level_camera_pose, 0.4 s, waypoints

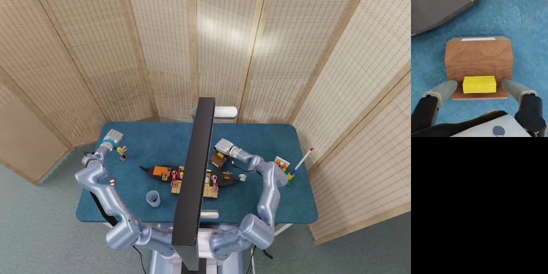R 116 1243 689, -1 100 0, -74 0 67, 58, tips 4 61 133, 5 139 141, -7 87 84, -25 86 81, -44 91 80. L -507 1175 711, -20 98 4, 24 0 97, 35, tips -1 65 137, 1 123 144, 11 83 87, 29 83 82, 48 89 80. Camera 1333, 1 83 55, 100 -2 0
R529811422499600500426500567058t500500500i500500500m500500500r500500500l500500500 L373794428480598504524500597035t500500500i500500500m500500500r500500500l500500500

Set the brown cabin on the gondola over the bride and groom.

R529811422499600500426500567018t500508499i500491499 L373794428480598505524500597041i500499500
